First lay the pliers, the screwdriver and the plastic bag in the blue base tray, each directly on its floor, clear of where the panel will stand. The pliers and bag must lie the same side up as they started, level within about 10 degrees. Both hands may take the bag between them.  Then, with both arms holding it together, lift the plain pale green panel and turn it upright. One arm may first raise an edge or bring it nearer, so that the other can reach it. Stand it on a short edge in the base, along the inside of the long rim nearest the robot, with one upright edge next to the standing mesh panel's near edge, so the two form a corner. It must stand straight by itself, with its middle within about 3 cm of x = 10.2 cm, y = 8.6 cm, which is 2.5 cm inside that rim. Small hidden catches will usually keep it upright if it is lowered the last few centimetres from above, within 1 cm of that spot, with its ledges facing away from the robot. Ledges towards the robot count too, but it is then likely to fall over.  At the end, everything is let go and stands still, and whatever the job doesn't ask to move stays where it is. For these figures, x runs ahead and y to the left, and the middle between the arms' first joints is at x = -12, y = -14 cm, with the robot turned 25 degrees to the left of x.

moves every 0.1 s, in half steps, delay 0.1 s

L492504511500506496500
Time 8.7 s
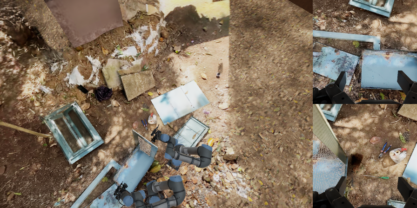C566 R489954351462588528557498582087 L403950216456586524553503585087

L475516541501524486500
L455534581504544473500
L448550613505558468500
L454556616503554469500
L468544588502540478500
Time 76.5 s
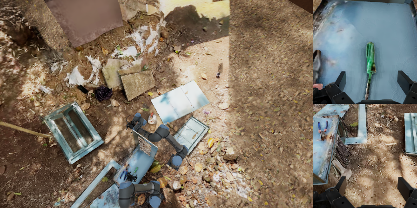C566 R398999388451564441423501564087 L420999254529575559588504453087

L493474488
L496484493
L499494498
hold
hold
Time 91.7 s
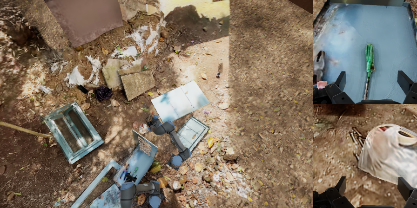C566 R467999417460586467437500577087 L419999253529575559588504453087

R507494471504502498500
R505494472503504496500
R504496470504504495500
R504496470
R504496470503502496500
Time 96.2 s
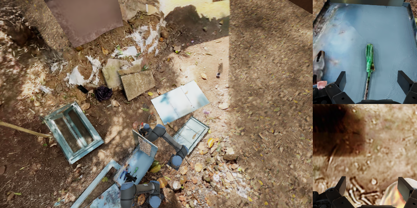C566 R441999394471594481444500583087 L419999253529575559588504453087

R493504520
R504490507
R511480494498500501500
R513468491497498504500
R510466493
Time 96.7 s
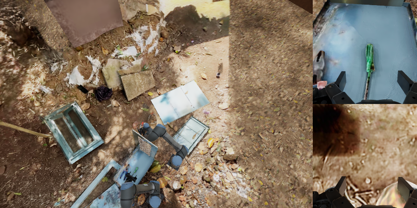C566 R440999396471593480444500583087 L419999253529575559588504453087

R511466494497498504500
R509466500
R508466502497498504500
R506464506
R506464506498498505500
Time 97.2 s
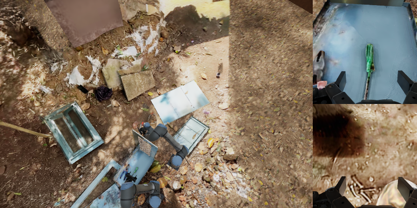C566 R441999395469592478443501582087 L419999253529575559588504453087

R506464506
R507466508
R507466510498500501500
R508464511
R508464511497500504500
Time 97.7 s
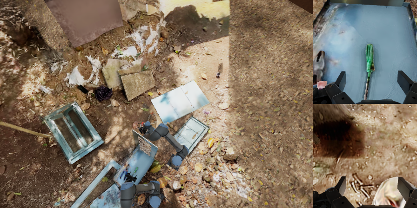C566 R442999396467591476442500582087 L419999253529575559588504453087

R507468510
R506480506
R504490503
R504496503
R504496503
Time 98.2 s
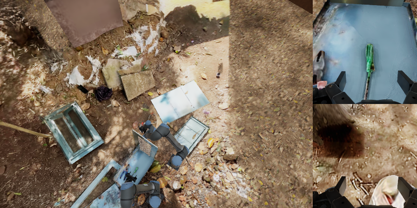C566 R443999397465590475442500582087 L419999253529575559588504453087

R502498504
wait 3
R509504495
R518510488
R523514480
R523512480
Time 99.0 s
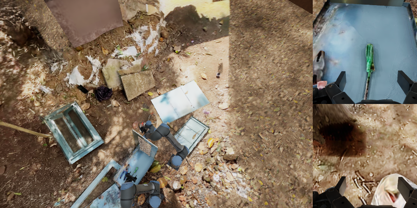C566 R445999396465591475442500582087 L419999253529575559588504453087

R523512480502500499500
R523516483
R522518486503502496500
R519522485
R522526481
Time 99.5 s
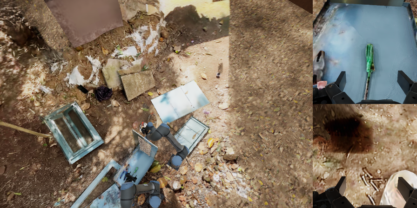C566 R450999392466591477443500582087 L419999253529575559588504453087

R520526482501500497500
R519528485
R517532489503502496500
R513534491
R514534492503502496500
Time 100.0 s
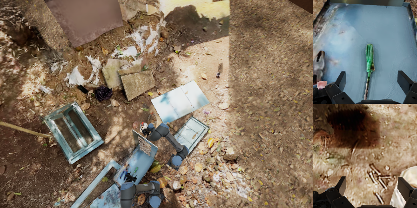C566 R454999390468592478443500583087 L419999253529575559588504453087

R513534491502502495500
R512534493
R508536493502502495500
R507536496
R507534496
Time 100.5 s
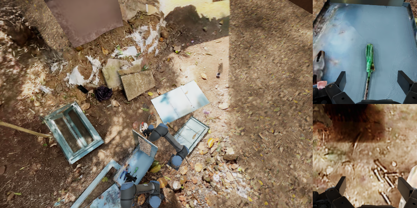C566 R456999389471594481445500583087 L419999253529575559588504453087

R498522508
R490512519
R483506527
R490506519
R488506520
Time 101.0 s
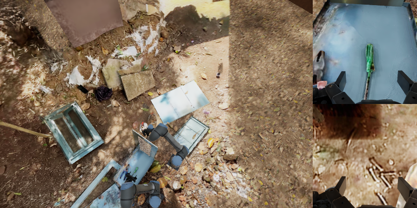C566 R454999393471594481445500583087 L419999253529575559588504453087

R488506520
R482506526
R487506518
R488506520
R488506520
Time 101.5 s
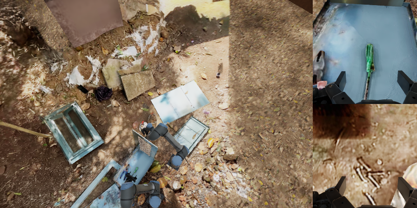C566 R451999397471594481445500583087 L419999253529575559588504453087

R485506526
R487506518
R498496505
R508484493498498501500
R512474489
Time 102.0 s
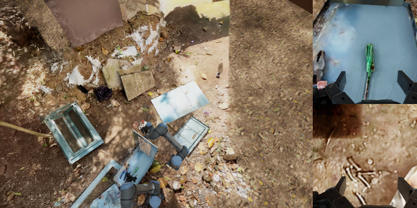C566 R450999400471594480445500583087 L419999253529575559588504453087

R510468493497498504500
R509470491
R509468495497498504500
R506468499
R506466503497496504500
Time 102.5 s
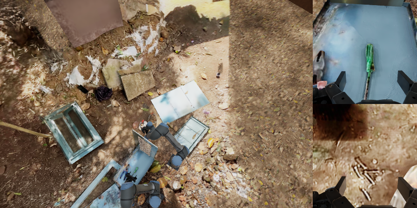C566 R452999399469593478443500582087 L419999253529575559588504453087

R504468503
R505468504
R505468504499498503500
R506468506
R506468506
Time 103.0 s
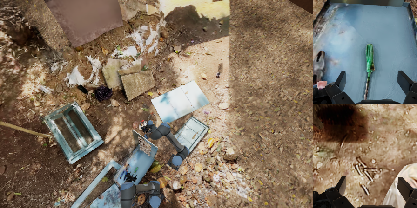C566 R453999400468592477442500581087 L419999253529575559588504453087

R504468507498498501500
R507468508
R505472509
R502476508
R502486504
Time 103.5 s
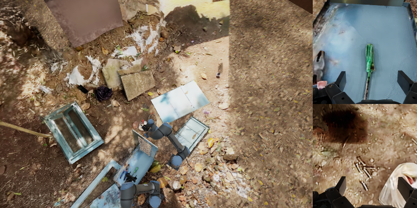C566 R454999402468591476441500581087 L419999253529575559588504453087

R499492503
hold
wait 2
R499500532501498502500
R502500604501496502500
R512500669504494503500
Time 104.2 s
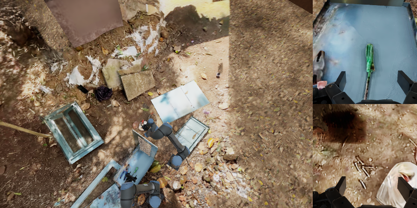C566 R453999409467591476440499580087 L419999253529575559588504453087

R521500655
R516502580
R506504519
R501506497
R501506497
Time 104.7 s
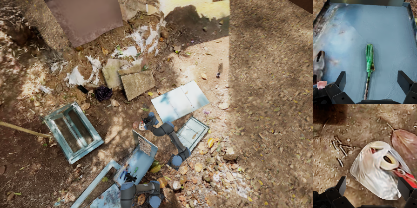C566 R456999429467591477439498579087 L419999253529575559588504453087

R501506497
R501506497
R501504497
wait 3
R501504515
R507512551497496499500
R515518594496494500500
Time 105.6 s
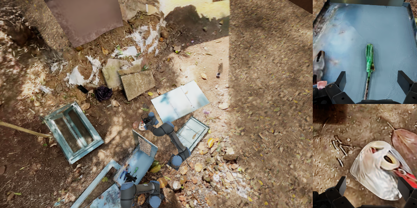C566 R456999430467591476438498579087 L419999253529575559588504453087

R527520617495494503500
R532518610495496503500
R528512576495496503500
R513504536
R505500509
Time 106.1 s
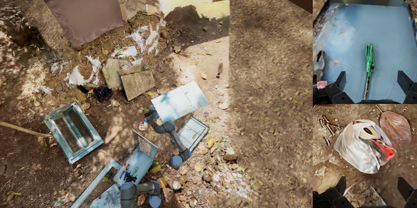C566 R461999451467590471435501576087 L419999253529575559588504453087

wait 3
R500512500
R498524501
R498534501
R496534502
R497532499
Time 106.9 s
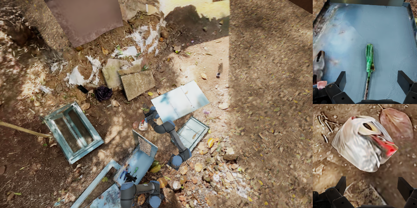C566 R462999451467590471435501576087 L419999253529575559588504453087

R495532498
R493532495
R490532494499500503500
R490532494
R490530494
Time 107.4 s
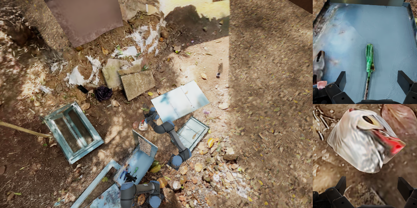C566 R461999450466589471435500576087 L419999253529575559588504453087

R486526492497500504500
R481522485496500505500
R477520483495500507500
R478520480497500506500
R479518482497500506500
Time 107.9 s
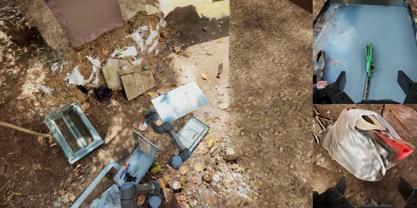C566 R457999447462587468435500576087 L419999253529575559588504453087

R478512480494500506500
R476508477492500507500
R473502476492500507500
R475502475495500507500
R475504475494500506500
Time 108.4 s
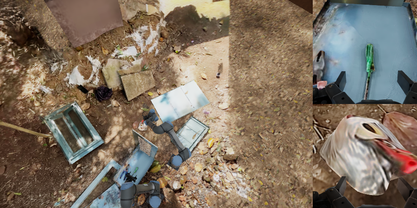C566 R452999443458584464435500576087 L419999253529575559588504453087

R477504474494500506500
R475502475494500506500
R477500474497498506500
R477502474497498506500
R477502474496498505500
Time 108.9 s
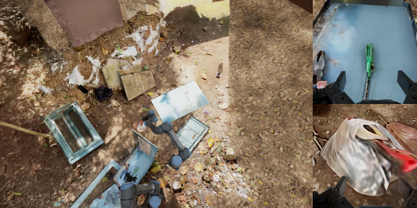C566 R447999438455580461435500576087 L419999253529575559588504453087

R477502474494500506500
R476502472494500506500
R478502471496500505500
R477502474496500505500
R478502473
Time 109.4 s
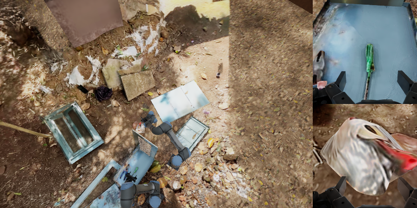C566 R442999431452577458435500576087 L419999253529575559588504453087

R475500475496500505500
R476502472496500505500
R475498475497500506500
R477500474496500505500
R478500473496500505500
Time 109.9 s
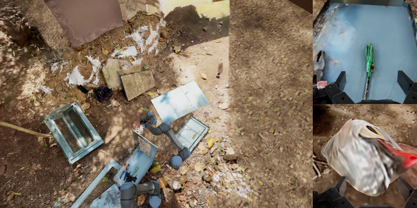C566 R437999426448573456435500576087 L419999253529575559588504453087

R477500474496500505500
R477500474496500505500
R477500474496500505500
R478500473496502505500
R478500473
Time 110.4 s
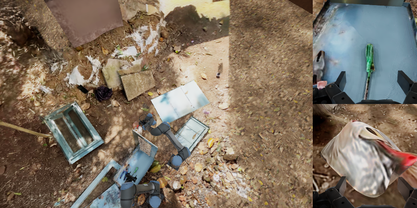C566 R432999421445570454435500576087 L419999253529575559588504453087

R478502473496502505500
R477500474
R477498474496502505500
R478500471496500505500
R477498474496502505500
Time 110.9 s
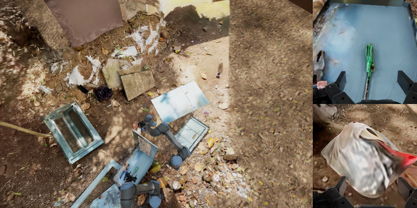C566 R427999415443567453436500577087 L419999253529575559588504453087

R478500473496500505500
R478498473
R478500471497500504500
R478500471497502504500
R477498474496502505500
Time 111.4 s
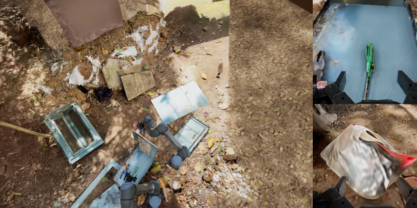C566 R422999410441564451437500577087 L419999253529575559588504453087

R478500473495502503500
R478500473495500503500
R478498473497500504500
R478498473497500504500
R478500471497500504500
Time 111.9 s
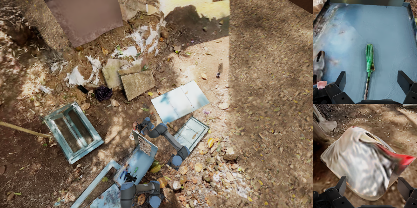C566 R418999404438561450437500578087 L419999253529575559588504453087

R478500471496500505500
R479500470
R480500472496500505500
R480500472
R478500473496500505500
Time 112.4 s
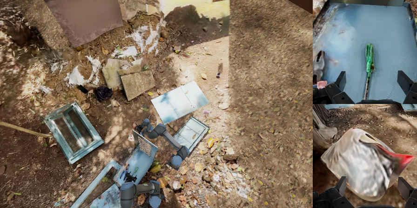C566 R413999398436557449437500578087 L419999253529575559588504453087

R478498473
R480498472497500504500
R480498472497500504500
R478498471
R480500472497500504500
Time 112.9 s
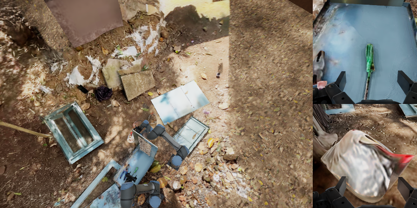C566 R408999392434554448437500578087 L419999253529575559588504453087

R478498473497500504500
R480500472496500505500
R479500470
R479498470497500504500
R480498472497500504500
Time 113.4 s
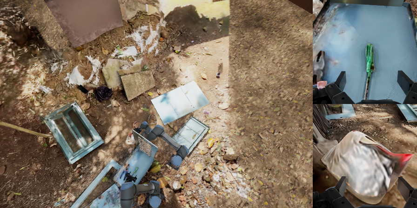C566 R403999386433551447438500578087 L419999253529575559588504453087

R480500472
R480500472496498502500
R479498470496498502500
R480498472496500505500
R478498473
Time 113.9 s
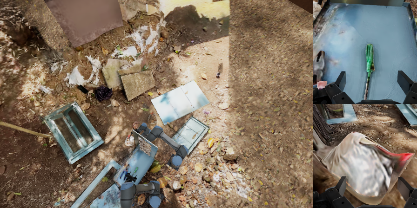C566 R400999380432549445437500578087 L419999253529575559588504453087

R484500479
R490500485
R504494500
R514486508
R519480515
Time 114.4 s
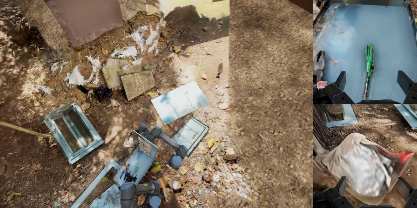C566 R399999377432548445437501578087 L419999253529575559588504453087

R517474518
R516478516
R517476518
R517476518
R519474519
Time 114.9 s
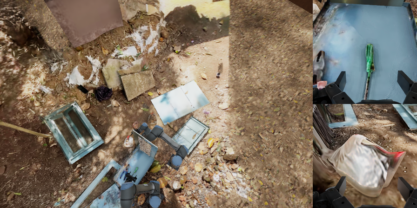C566 R403999381431548445437500578087 L419999253529575559588504453087

R518474517
R516476516
R508484511
R501492506
R498496501
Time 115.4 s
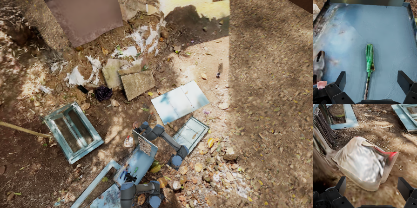C566 R406999384431548445437500578087 L419999253529575559588504453087

R498496501
R498496501
R498496501
R498496501
R498496501
R498496501
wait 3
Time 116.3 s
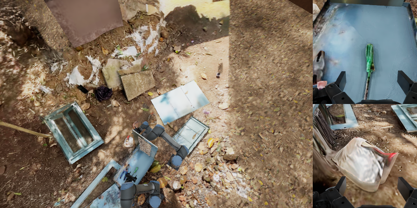C566 R406999384431547445437500578087 L419999253529575559588504453087

hold
L475496530502498499500
L431480604507494496500
L404460680513492491500
L424456678512494489500
L466474601508496493500
L493494529
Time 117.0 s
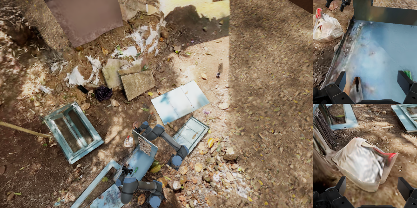C566 R406999384431547445437500578087 L405999279529570565590502457087

hold
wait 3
L495504507
L476514527495500498500
L448528560488498500500
L426542595484496500500
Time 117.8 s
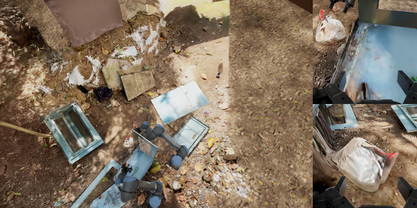C566 R406999384431547445437500578087 L402999284529570565590501457087

L419552628483492502500
L419556656484490504500
L432556676485488506500
L447550686489486504500
L467544682491486505500
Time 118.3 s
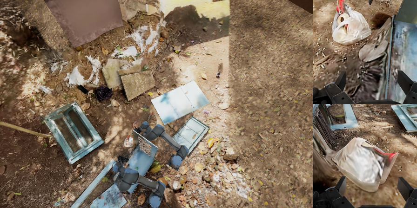C566 R406999384431547445437500578087 L385999316523579557593499464087

L484534663495486503500
L498526631497490504500
L503514585499492503500
L500506538
L499502510
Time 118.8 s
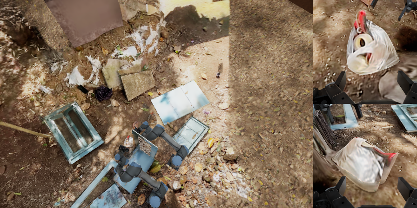C566 R406999384431547445437500578087 L383999346516581556596500472087

hold
hold
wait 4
R494500510489508492460 L499506498
R486500521482516483460 L499512498497502499500
R486502521482516484460 L499512498
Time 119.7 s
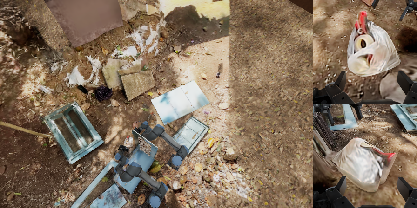C566 R405999385431547445439504579078 L382999346516581556596500472087

R490508519483518482460 L499512498496502500500
R490508519478520480460 L500516500
R487508526472526474460 L500520500495500503500
R487510523472526474465 L500522500
R490510519472526474481 L500520500494500501500
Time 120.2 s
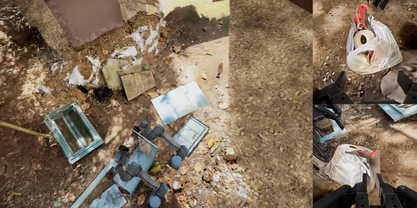C566 R401999390430550448458530586007 L382999346516583553596500472087

R489508517472526474493 L498522501494502501500
R492510514471524477500 L500522500494502501500
R492510514471524477500 L500524500495502503500
R493512508471524477500 L500526500494500501500
R493512508470526475500 L501526502492500502500
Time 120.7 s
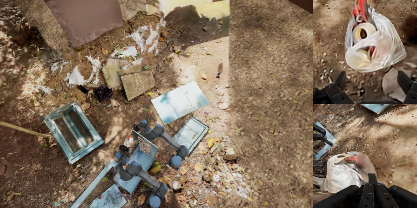C566 R399999393430551450480553583000 L382999346515585550596500471087

R496514505470526475500 L501526502494500501500
R496512505470526478500 L501526502494500501500
R496512502470524478500 L500526500494500501500
R496514500470524478500 L500526500492500502500
R496516497470524478500 L501528502492500502500
